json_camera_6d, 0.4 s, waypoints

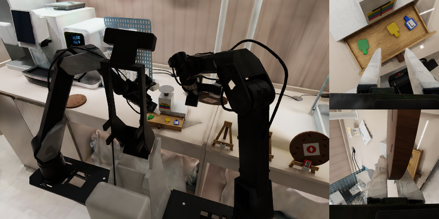R 129 -52 805, 27 21 94, -20 97 -16, 11. L -46 4 930, 48 38 79, 70 38 -60, 40. Camera 652, 0 -81 -59
{"right": {"position": [0.129, -0.052, 0.805], "rotation": [0.940, 0.147, -0.307, -0.204, 0.966, -0.161], "gripper": 0.011}, "left": {"position": [-0.046, 0.004, 0.930], "rotation": [0.527, -0.845, 0.089, 0.704, 0.376, -0.603], "gripper": 0.040}}

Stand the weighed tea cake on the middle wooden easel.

{"right": {"position": [0.237, 0.008, 0.764], "rotation": [0.922, 0.129, -0.365, -0.314, 0.802, -0.508], "gripper": 0.000}, "left": {"position": [0.003, 0.052, 0.953], "rotation": [0.151, -0.952, 0.265, 0.982, 0.115, -0.148], "gripper": 0.030}}
